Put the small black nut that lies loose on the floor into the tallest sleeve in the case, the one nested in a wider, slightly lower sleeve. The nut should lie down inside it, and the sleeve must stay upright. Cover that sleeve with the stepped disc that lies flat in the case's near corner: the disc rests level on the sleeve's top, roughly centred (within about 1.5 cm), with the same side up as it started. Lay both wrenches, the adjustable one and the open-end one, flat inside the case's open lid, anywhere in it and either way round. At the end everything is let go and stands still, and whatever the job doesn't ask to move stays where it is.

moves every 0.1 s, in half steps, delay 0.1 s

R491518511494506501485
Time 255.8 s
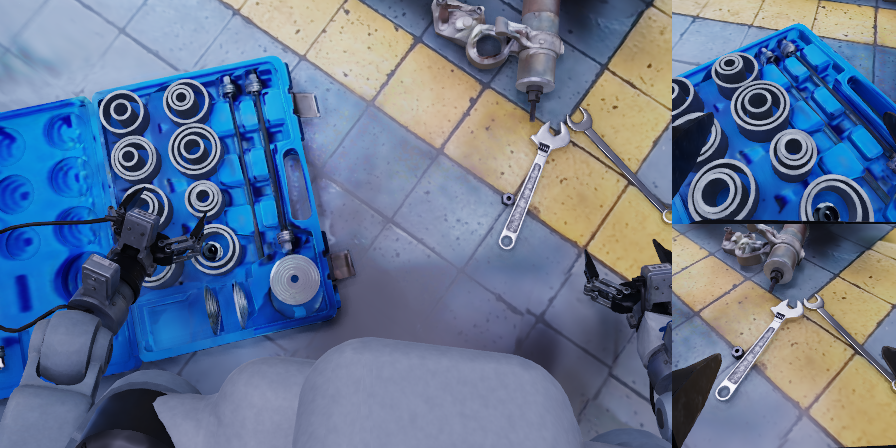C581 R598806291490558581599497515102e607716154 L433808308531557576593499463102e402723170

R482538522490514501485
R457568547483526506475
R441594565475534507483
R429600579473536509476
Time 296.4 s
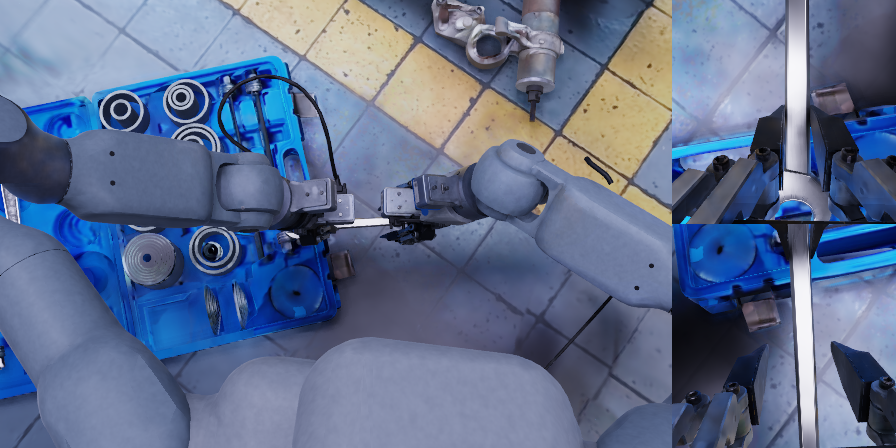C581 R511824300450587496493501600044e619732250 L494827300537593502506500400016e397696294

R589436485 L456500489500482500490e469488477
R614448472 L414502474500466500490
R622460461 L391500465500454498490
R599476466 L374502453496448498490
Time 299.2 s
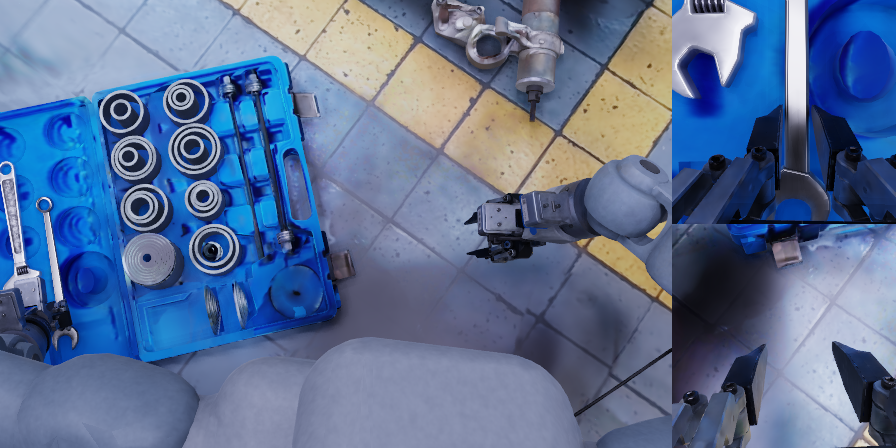C581 R542810292450587496494501600045e637713232 L374854270492593536598500521019e369694250

L498500500500500500507
hold
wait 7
L500480500
L500460500
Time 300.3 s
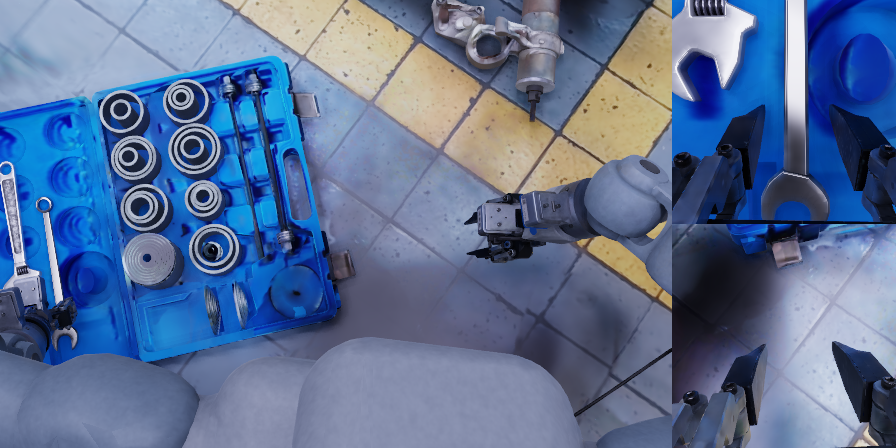C581 R542810292450587496494501600045e637713232 L374854271492593536598500521042e368692249

L504424502
L511400505
L509414507
L513438511
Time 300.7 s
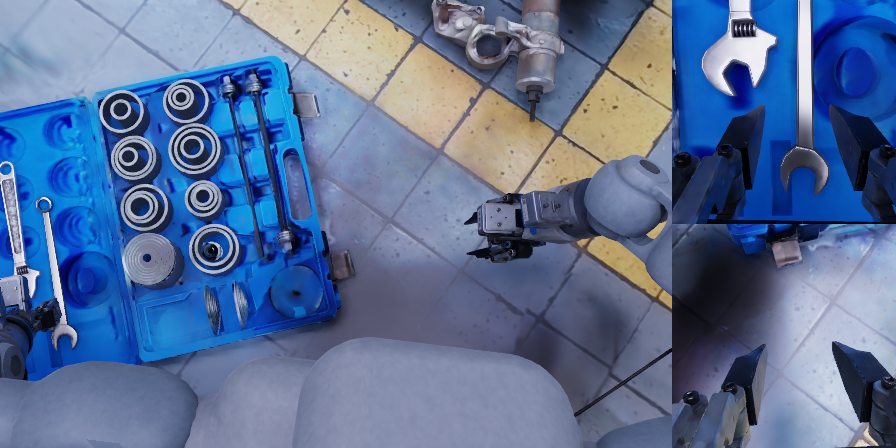C581 R542810292450587496494501600045e637713232 L372839269491593535598501521042e365679237

L513470509
L509490505
L508500503
L506500503
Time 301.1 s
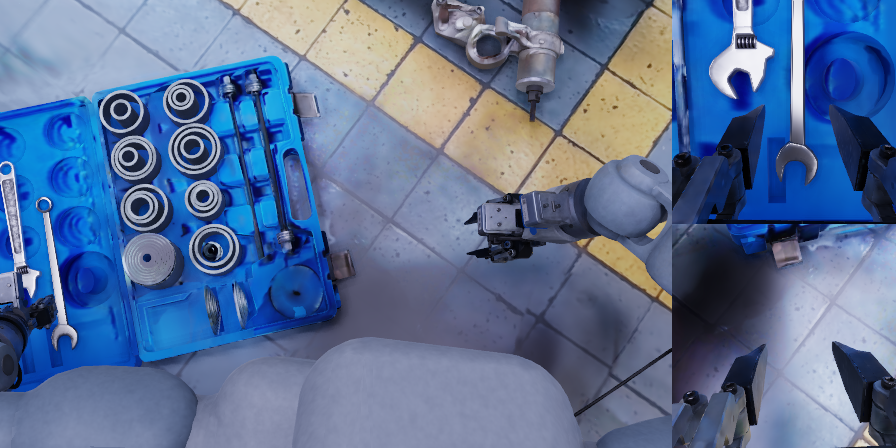C581 R542810292450587496494501600045e637713232 L373833270492593535598500521042e365674231

L504500504
L504500502
hold
hold
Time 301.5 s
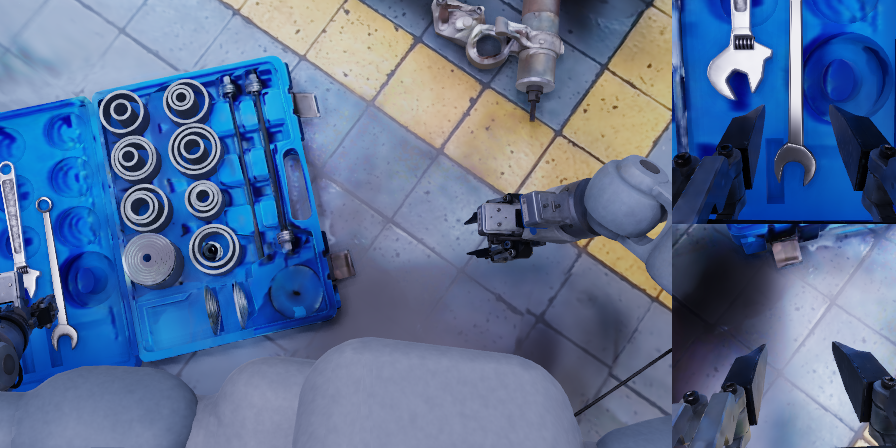C581 R542810292450587496494501600045e637713232 L374833270492593536598500521042e365674231

hold
hold
hold
hold
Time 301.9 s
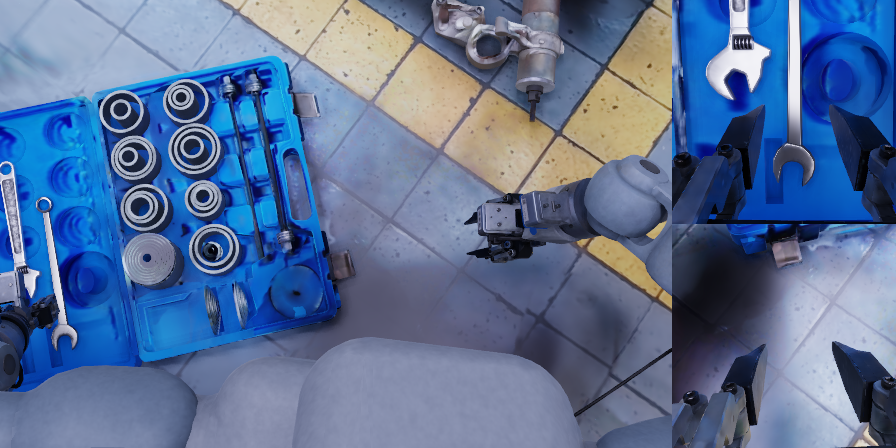C581 R542810292450587496494501600045e637713232 L374833270492593536598500521042e365674231

hold
hold
hold
hold
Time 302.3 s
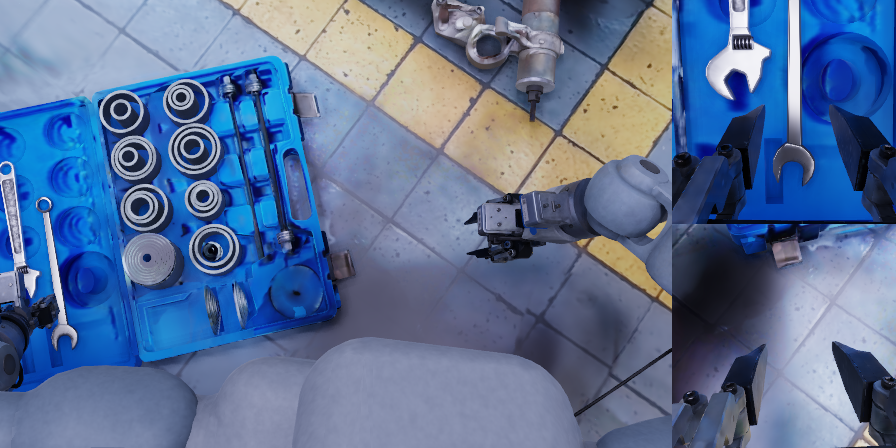C581 R542810292450587496494501600045e637713232 L374833270492593536598500521042e365674231

hold
hold
hold
hold
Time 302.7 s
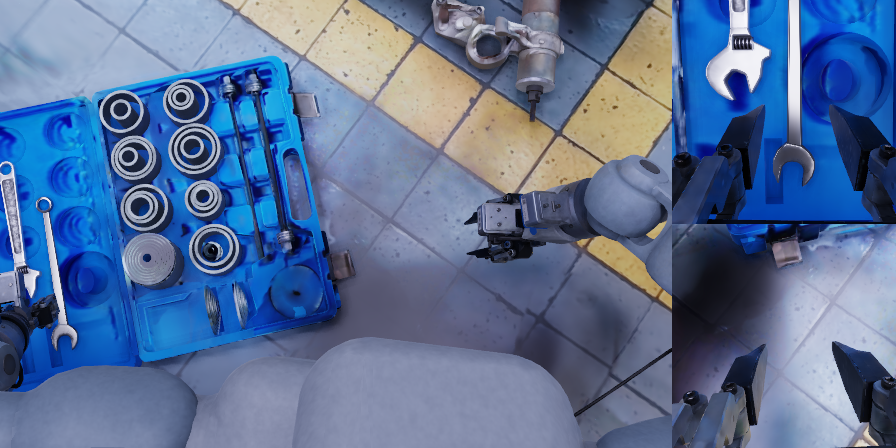C581 R542810292450587496494501600045e637713232 L374833270492593536598500521042e365674231

done
